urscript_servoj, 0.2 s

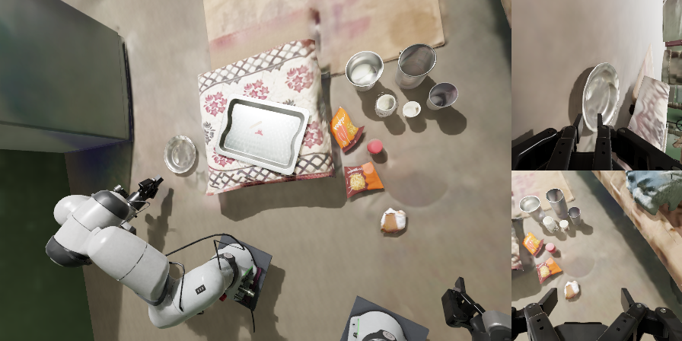R joints -4 -63 -7 -162 -3 126 -10, 349 -333 334, 46 -1 -89, 2 -100 2, 88. L joints 53 54 41 -113 -87 92 69, 177 776 -67, 80 -17 -57, 56 -12 82, 23. Camera 491 -58 961, -11 35 -93, 29 -88 -36
servoj([-0.0700, -1.0950, -0.1167, -2.8211, -0.0564, 2.1997, -0.1662]) # right
rq_move(0) # right
servoj([0.9254, 0.9386, 0.7127, -1.9680, -1.5153, 1.6120, 1.2110]) # left
rq_move(188) # left

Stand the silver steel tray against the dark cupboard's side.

servoj([0.9201, 0.9199, 0.7179, -1.9844, -1.5055, 1.6116, 1.1994]) # left
rq_move(187) # left
